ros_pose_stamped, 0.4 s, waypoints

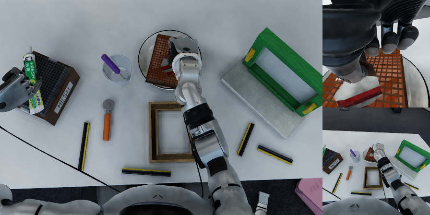R 431 -17 73, 0 37 -93, -100 5 2, 3, tips 9 -83 131, 6 -100 131, 13 -74 87, 27 -78 83, 40 -81 75. L 326 339 169, 79 18 -59, 25 -97 3, 55, tips -9 62 136, -10 132 133, 5 79 82, 19 82 79, 34 82 75. Camera 61 -6 947, 25 1 -97, 4 -100 0
right_pose: {position: {x: 0.4313, y: -0.0168, z: 0.0732}, orientation: {x: -0.675, y: 0.713, z: 0.137, w: 0.131}}
right_gripper: {position: 0.0026}
right_thumb: {thumb_x: 0.0094, thumb_y: -0.0834, thumb_z: 0.1311}
right_index: {index_x: 0.0064, index_y: -0.0999, index_z: 0.1308}
right_middle: {middle_x: 0.0131, middle_y: -0.0740, middle_z: 0.0872}
right_ring: {ring_x: 0.0268, ring_y: -0.0780, ring_z: 0.0826}
right_little: {little_x: 0.0398, little_y: -0.0809, little_z: 0.0746}
left_pose: {position: {x: 0.3262, y: 0.3387, z: 0.1689}, orientation: {x: -0.883, y: -0.118, z: -0.453, w: 0.042}}
left_gripper: {position: 0.0549}
left_thumb: {thumb_x: -0.0088, thumb_y: 0.0619, thumb_z: 0.1364}
left_index: {index_x: -0.0098, index_y: 0.1316, index_z: 0.1330}
left_middle: {middle_x: 0.0050, middle_y: 0.0788, middle_z: 0.0821}
left_ring: {ring_x: 0.0194, ring_y: 0.0824, ring_z: 0.0792}
left_little: {little_x: 0.0339, little_y: 0.0825, little_z: 0.0752}

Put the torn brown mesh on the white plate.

right_pose: {position: {x: 0.4380, y: -0.0126, z: 0.0692}, orientation: {x: -0.680, y: 0.707, z: 0.136, w: 0.136}}
right_gripper: {position: 0.0000}
right_thumb: {thumb_x: 0.0093, thumb_y: -0.0832, thumb_z: 0.1313}
right_index: {index_x: 0.0064, index_y: -0.1000, index_z: 0.1309}
left_pose: {position: {x: 0.3264, y: 0.3385, z: 0.1688}, orientation: {x: -0.881, y: -0.121, z: -0.455, w: 0.044}}
left_gripper: {position: 0.0582}
left_thumb: {thumb_x: -0.0083, thumb_y: 0.0632, thumb_z: 0.1362}
left_index: {index_x: -0.0094, index_y: 0.1302, index_z: 0.1331}
